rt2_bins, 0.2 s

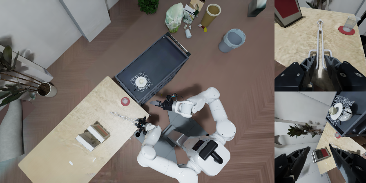R 488 3 397, 75 46 -47, -37 -30 -88, 57. L 469 203 21, 65 29 -70, 43 -90 2, 22. Camera 493 166 1544, 12 -12 -99, -71 -71 0

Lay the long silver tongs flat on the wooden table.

0 128 128 128 128 128 128 64 128 128 125 129 128 128 255
